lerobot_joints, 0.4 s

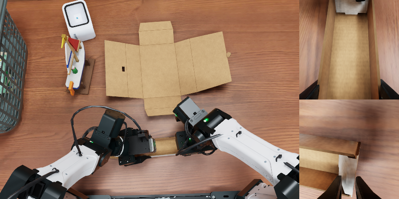R joints 37 86 43 -47 -11 30, 166 -83 33, -7 18 -98, 14 -97 -19, 15. L joints -27 82 20 0 35 47, 170 43 23, 7 -70 -71, -100 -9 0, 54. Camera 31 32 901, 32 -1 -95, -3 -100 0
{"right_j1.pos": 37.0, "right_j2.pos": 85.8, "right_j3.pos": 43.4, "right_j4.pos": -47.3, "right_j5.pos": -11.2, "right_j6.pos": 29.5, "right_grip.pos": 16, "left_j1.pos": -26.8, "left_j2.pos": 82.1, "left_j3.pos": 19.7, "left_j4.pos": 0.0, "left_j5.pos": 34.8, "left_j6.pos": 47.3, "left_grip.pos": 56}

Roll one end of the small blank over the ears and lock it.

{"right_j1.pos": 40.7, "right_j2.pos": 90.3, "right_j3.pos": 47.1, "right_j4.pos": -49.5, "right_j5.pos": -0.7, "right_j6.pos": 37.2, "right_grip.pos": 15, "left_j1.pos": -27.0, "left_j2.pos": 82.2, "left_j3.pos": 19.7, "left_j4.pos": 0.0, "left_j5.pos": 35.2, "left_j6.pos": 47.4, "left_grip.pos": 55}
